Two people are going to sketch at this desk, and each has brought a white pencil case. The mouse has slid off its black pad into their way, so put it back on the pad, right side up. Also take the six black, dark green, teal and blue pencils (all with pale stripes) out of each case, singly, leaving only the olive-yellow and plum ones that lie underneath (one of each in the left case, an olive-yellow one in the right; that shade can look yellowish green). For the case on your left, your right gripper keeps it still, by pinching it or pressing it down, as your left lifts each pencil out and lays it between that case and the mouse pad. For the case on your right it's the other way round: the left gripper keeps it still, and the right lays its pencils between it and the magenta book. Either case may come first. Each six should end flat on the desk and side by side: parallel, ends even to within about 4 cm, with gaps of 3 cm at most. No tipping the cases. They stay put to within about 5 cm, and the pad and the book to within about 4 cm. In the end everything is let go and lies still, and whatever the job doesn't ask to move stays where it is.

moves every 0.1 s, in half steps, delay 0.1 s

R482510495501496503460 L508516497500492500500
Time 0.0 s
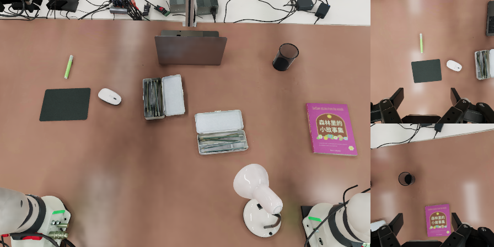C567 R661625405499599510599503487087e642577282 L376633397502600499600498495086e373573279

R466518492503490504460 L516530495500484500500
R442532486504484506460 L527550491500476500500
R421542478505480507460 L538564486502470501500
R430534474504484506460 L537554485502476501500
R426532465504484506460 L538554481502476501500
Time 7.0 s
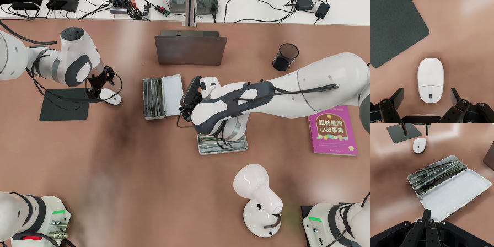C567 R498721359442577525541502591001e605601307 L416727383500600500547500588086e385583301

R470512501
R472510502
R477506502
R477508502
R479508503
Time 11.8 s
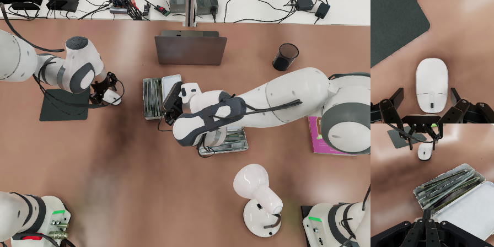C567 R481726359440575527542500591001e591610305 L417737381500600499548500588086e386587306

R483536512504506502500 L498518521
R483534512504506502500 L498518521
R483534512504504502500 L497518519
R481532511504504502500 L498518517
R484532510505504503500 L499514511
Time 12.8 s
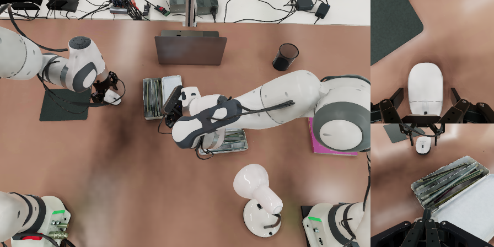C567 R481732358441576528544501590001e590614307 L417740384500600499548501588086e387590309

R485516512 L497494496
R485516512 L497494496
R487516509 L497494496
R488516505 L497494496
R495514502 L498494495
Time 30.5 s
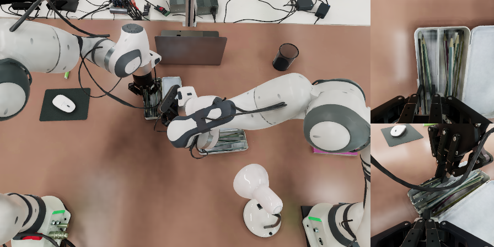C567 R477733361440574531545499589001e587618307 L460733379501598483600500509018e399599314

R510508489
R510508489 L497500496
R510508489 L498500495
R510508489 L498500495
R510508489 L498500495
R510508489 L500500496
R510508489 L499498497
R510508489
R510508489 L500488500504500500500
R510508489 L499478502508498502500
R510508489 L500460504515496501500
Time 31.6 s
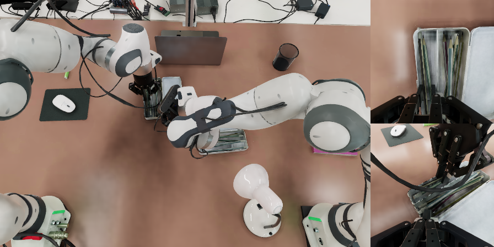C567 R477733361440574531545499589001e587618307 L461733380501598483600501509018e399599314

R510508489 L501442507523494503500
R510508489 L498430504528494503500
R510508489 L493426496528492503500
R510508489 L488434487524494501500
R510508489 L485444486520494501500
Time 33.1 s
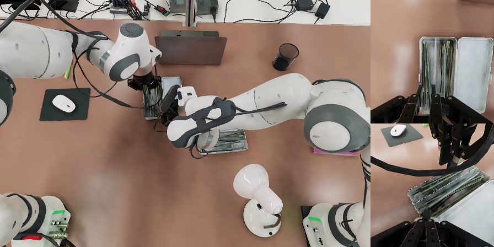C567 R477733361440574531545499589001e587618307 L462721381500600501599500513018e398590304

R510508489
R510508489 L504506502
R510508489 L504506504
R510508489 L504506504
R510508489 L504506504
R510508489 L504506504
R510508489 L504506504
R510508489 L504506504
R510508489 L504506504
R510508489 L504506504
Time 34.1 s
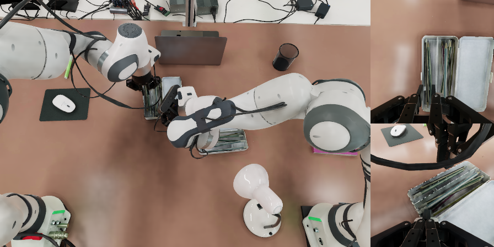C567 R477733361440574531545499589001e587618307 L461720380499600501599500513018e398589303

R510508489 L504504504
R510508489 L504502504
R510508489 L504500504
R510508489 L503498504
R510508489
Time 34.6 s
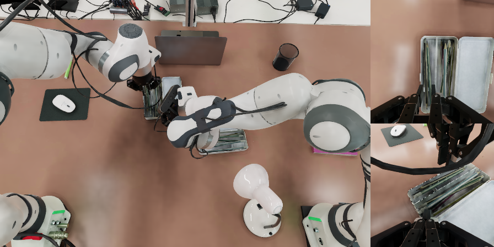C567 R477733361440574531545499589001e587618307 L461721380500600501599500513018e398589304

R510508489
R510508489
R510508489
R510508489 L513506500
R510508489 L530514504
R510508489 L543522508
R510508489 L552528508
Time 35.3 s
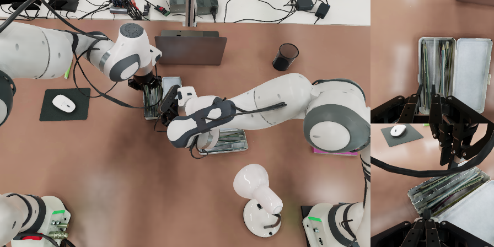C567 R477733361440574531545499589001e587618307 L463721381500600501599500513018e399590305

R510508489 L547526508
R510508489 L538522510
R510508489 L522522509
R510508489 L510524507
R510508489 L502518505
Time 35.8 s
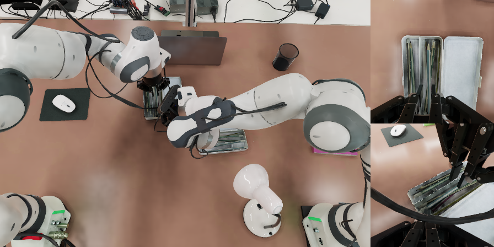C567 R477733361440574531545499589001e587618307 L471726382501600500599499513018e403595308

R510508489 L500518504
R510508489 L500516504
R510508489 L500512504
R510508489 L500514504
R510508489 L502514505
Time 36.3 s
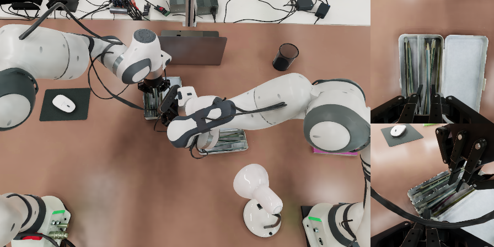C567 R477733361440574531545499589001e587618307 L470730382500600499599500513018e404597310

R510508489 L502514505
R510508489 L502514505
R510508489 L502510505
R510508489 L504508506
R510508489 L503504508
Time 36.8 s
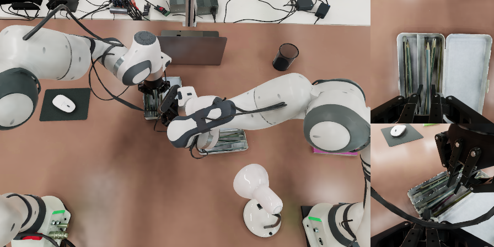C567 R477733361440574531545499589001e587618307 L470732382500600499599500513018e404598311

R510508489 L503502508
R510508489 L502500505
R510508489 L502500505
R510508489
R510508489
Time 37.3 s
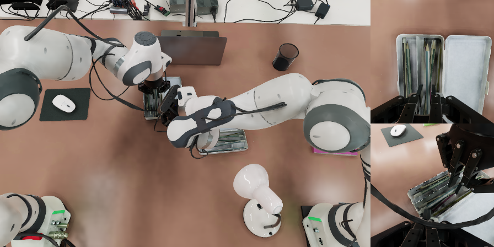C567 R477733361440574531545499589001e587618307 L471732383500600500599500513018e405599311

R510508489
R510508489
R510508489
R510508489
R510508489
R510508489
R510508489 L500500500502500501482
R510508489 L500500500502500501482
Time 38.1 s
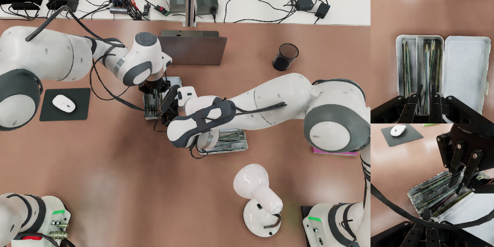C567 R477733361440574531545499589001e587618307 L471732383499600501599500513017e405599311

R510508489 L499500497500500500483
R510508489 L499500497500500500494
R510508489 L496496498500500500494
R510508489 L495490497500500500494
R510508489 L493488496
R510508489 L488484496
R510508489 L488470496
R510508489 L491454496
R510508489 L487434496
R510508489 L481416493
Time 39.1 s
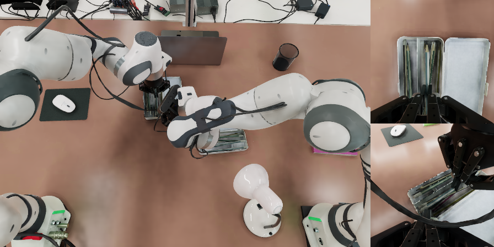C567 R477733361440574531545499589001e587618307 L470731384499600502599501513006e405598310

R510508489 L459410488
R510508489 L431414481
R510508489 L421434474
R510508489 L404460468494504499494
R510508489 L397478464492506498494
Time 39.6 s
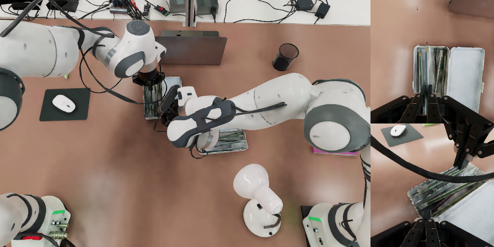C567 R477733361440574531545499589001e587618307 L464720386498600504599501515006e400592306

R510508489 L400488463493506496494
R510508489 L399490465494504495494
R510508489 L396490466494504495494
R510508489 L401488466496504496494
R510508489 L400486468496506494494
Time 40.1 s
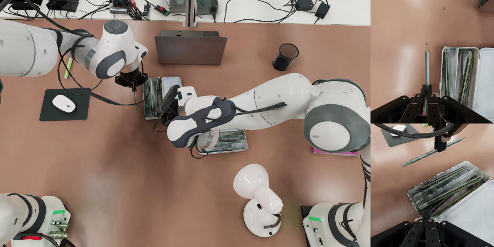C567 R477733361440574531545499589001e587618307 L446721384497600502599503514006e393587303

R510508489 L400486468496506494494
R510508489 L403484467496506494494
R510508489 L400488468498504495494
R510508489 L400492468498504495494
R510508489 L406496469498504495494
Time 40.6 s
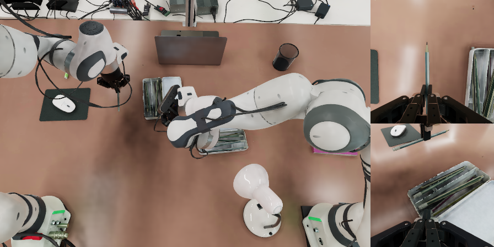C567 R477733361440574531545499589001e587618307 L428722383498600501599502514006e387583300

R510508489 L413512468498504495494
R510508489 L421526469498504495494
R510508489 L434534471498504495494
R510508489 L453526474498504495494
R510508489 L471528478497504496494
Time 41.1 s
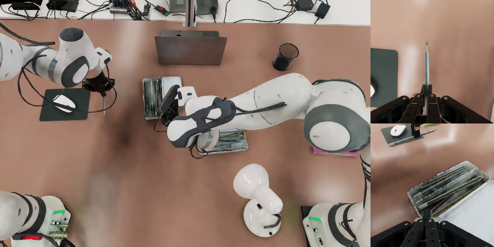C567 R477733361440574531545499589001e587618307 L413727381498600501599502514006e383582299

R510508489 L483532485497504496494
R510508489 L488536487497506496494
R510508489 L491532491497506496494
R510508489 L491530491497506496494
R510508489 L493526492497506496494
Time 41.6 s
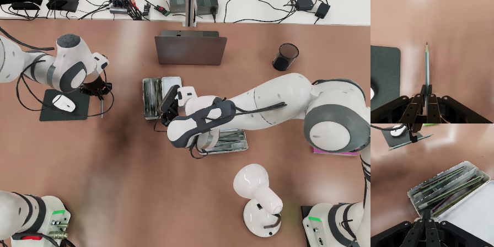C567 R477733361440574531545499589001e587618307 L410732379498600500599502514006e383584302

R510508489 L492522494499506497494
R510508489 L494518495
R510508489 L493516496
R510508489 L494516495
R510508489 L494516495
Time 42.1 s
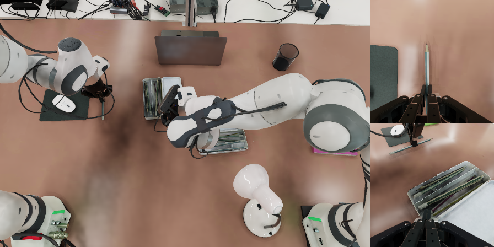C567 R477733361440574531545499589001e587618307 L410736379499600500599501514006e383585304

R510508489 L494514495
R510508489 L493510496
R510508489 L493506496
R510508489 L493502496
R510508489 L495502497
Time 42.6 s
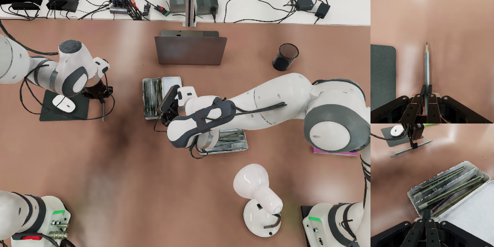C567 R477733361440574531545499589001e587618307 L410738379499600500599501514006e384586305

R510508489 L495502497
R510508489 L495502497
R510508489 L497502496
R510508489 L497500496
R510508489 L500500496
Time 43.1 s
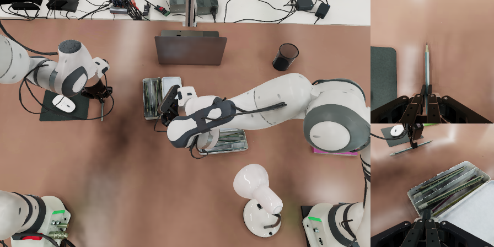C567 R477733361440574531545499589001e587618307 L409738379499600500599501511006e383586305

R510508489
R510508489
R510508489
R510508489
R510508489
R510508489
R510508489
R510508489
R510508489 L503480499501500498514
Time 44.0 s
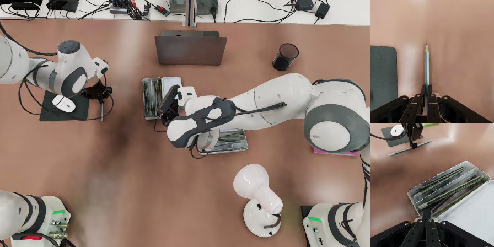C567 R477733361440574531545499589001e587618307 L409738379499600500599501511006e383586305

R510508489 L503462499501500498514
R510508489 L513428500500500500514
R510508489 L521396502500500500505
R510508489 L553386502499502502500
R510508489 L580386505499504502500
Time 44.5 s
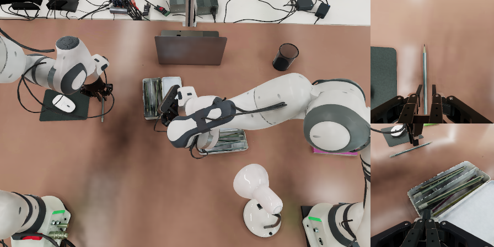C567 R477733361440574531545499589001e587618307 L412731379501600500599499511020e383584302

R510508489 L596416506498504504500
R510508489 L604450507496502503500
R510508489 L598476509496500503500
R510508489 L595494512496500503500
R510508489 L594504518
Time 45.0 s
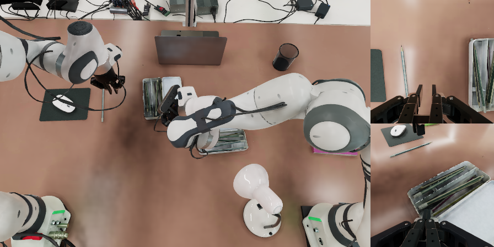C567 R477733361440574531545499589001e587618307 L429718380501600501600498505020e386581295

R510508489 L592508522496498504500
R510508489 L597510524497498505500
R510508489 L599510525497500505500
R510508489 L597510526499500506500
R510508489 L594510527499500506500
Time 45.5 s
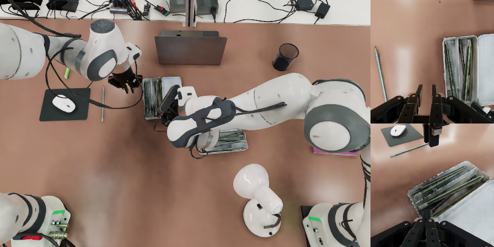C567 R477733361440574531545499589001e587618307 L446718380503600500600497502020e391584299

R510508489 L593510529498498508500
R510508489 L589510531500498509500
R510508489 L585516531500498509500
R510508489 L582524532502496510500
R510508489 L562532529502496510500
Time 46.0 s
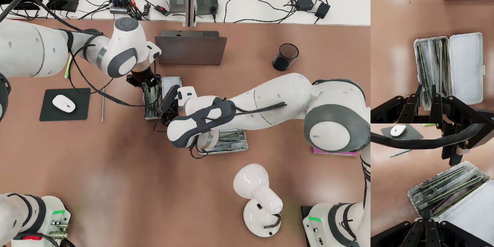C567 R477733361440574531545499589001e587618307 L462718382504600499600496500020e397589304

R510508489 L545538527502496510500
R510508489 L521546524502494510500
R510508489 L507550521502494510500
R510508489 L498538521503494508500
R510508489 L498536521504494509500
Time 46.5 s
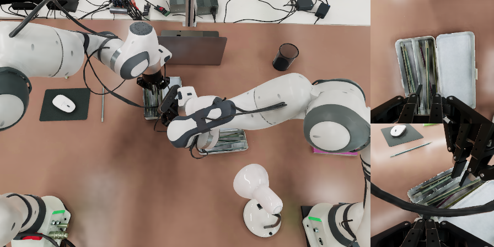C567 R477733361440574531545499589001e587618307 L471725382503600497600497500020e402595309

R510508489 L499532524505496507500
R510508489 L497528523507496508500
R510508489 L498526526507496508500
R510508489 L497526523507496508500
R510508489 L497526523505494507500
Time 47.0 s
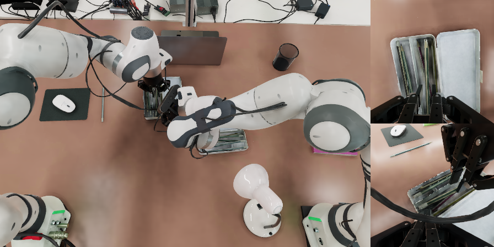C567 R477733361440574531545499589001e587618307 L471729382503600497600497499020e403598311

R510508489 L497526523505494507500
R510508489 L497526523505494507500
R510508489 L499522524507494508500
R510508489 L500518522507496508500
R510508489 L500512522507496508500
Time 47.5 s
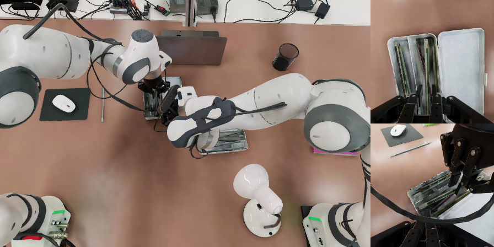C567 R477733361440574531545499589001e587618307 L471732382503600496600497500020e404599312

R510508489 L500510522507496508500
R510508489 L500508522507496508500
R510508489 L498508521507496508500
R510508489 L500508518504496506500
R510508489 L501506512502496505500
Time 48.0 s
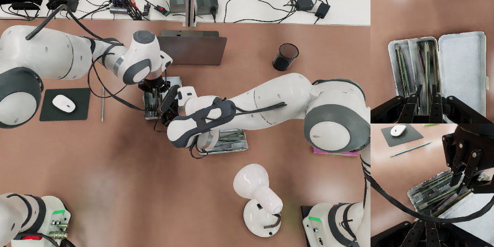C567 R477733361440574531545499589001e587618307 L471733384501600499600499500020e405600312

R510508489 L499504506
R510508489
R510508489 L496498498
R510508489 L495496497
R510508489 L497496496
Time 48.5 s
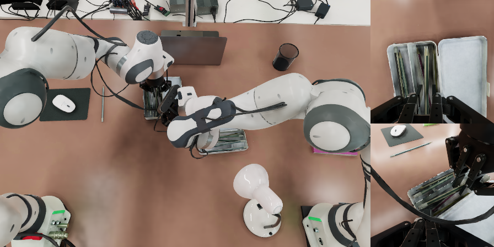C567 R477733361440574531545499589001e587618307 L471734386500600500600500502020e406601313

R510508489 L497496496
R510508489 L497496496
R510508489 L497496496
R510508489 L499496497
R510508489 L499496497
R510508489 L499496497
R510508489 L499496497
R510508489 L499496497
R510508489 L499496497
R510508489 L499496497
R510508489 L499496497
R510508489 L497496496
R510508489 L497498496
R510508489 L497498496
R510508489 L497500496
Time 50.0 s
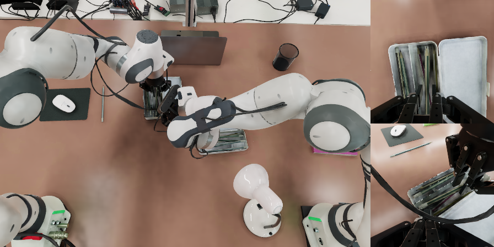C567 R477733361440574531545499589001e587618307 L471734386499600499600501502020e406601313

R510508489 L497502496
R510508489 L498502495
R510508489 L499502497500500500480
R510508489 L499500497501500498480
R510508489 L500500500501500498481
R510508489 L502498501501500498494
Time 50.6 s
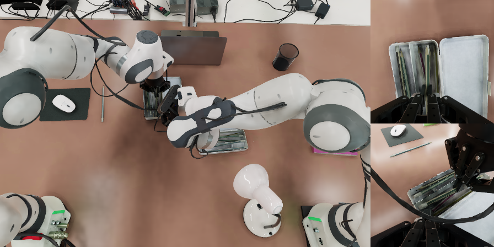C567 R477733361440574531545499589001e587618307 L471734385499600499600501502006e406601313

R510508489 L502488501501500498494
R510508489 L504476502501500498494
R510508489 L502456501
R510508489 L500440500
R510508489 L479420494
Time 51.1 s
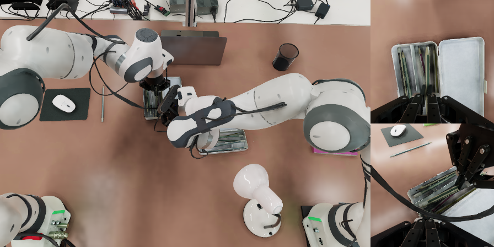C567 R477733361440574531545499589001e587618307 L471730386499600500600501502006e405599311

R510508489 L458408490498498499494
R510508489 L431430486496496498494
R510508489 L412456483495496497494
R510508489 L408482478495498497494
R510508489 L408502478495498497494
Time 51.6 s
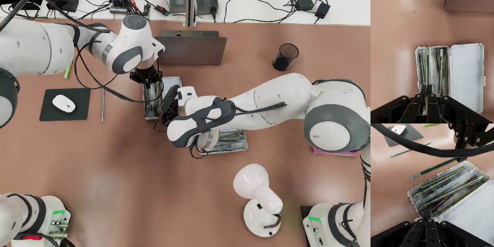C567 R477733361440574531545499589001e587618307 L461717386498600502600502505006e399591305

R510508489 L411508480496498496494
R510508489 L419508484498498495494
R510508489 L417506487
R510508489 L413502490500498496494
R510508489 L417500492
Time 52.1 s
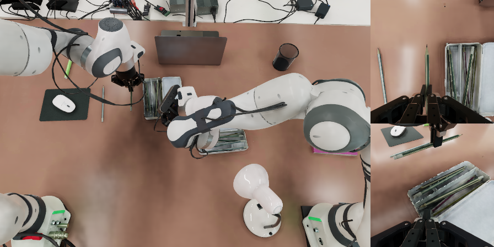C567 R477733361440574531545499589001e587618307 L443719383497600500600503508006e392586302

R510508489 L414502493500498496494
R510508489 L414506493501498494494
R510508489 L418508494501498494494
R510508489 L424526495
R510508489 L433538495
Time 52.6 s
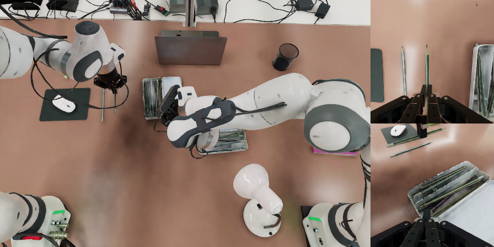C567 R477733361440574531545499589001e587618307 L426721381498600500599502512006e386582299

R510508489 L444546496
R510508489 L464538500
R510508489 L479540505
R510508489 L492542512
R510508489 L497546514
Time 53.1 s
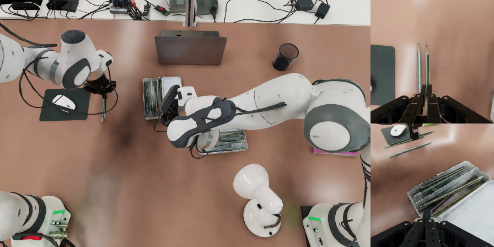C567 R477733361440574531545499589001e587618307 L416727379498600500599502512006e384582299

R510508489 L500544518
R510508489 L500544518
R510508489 L502540519
R510508489 L501536521
R510508489 L503532521
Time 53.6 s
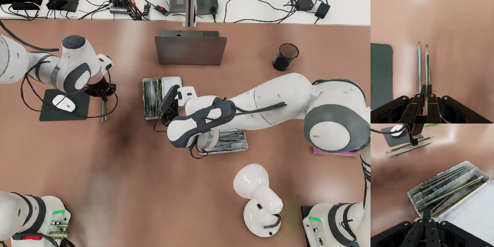C567 R477733361440574531545499589001e587618307 L415732378499600500599501513006e384584301

R510508489 L503530521
R510508489 L503532521
R510508489 L503530521
R510508489 L503530521
R510508489 L503526521
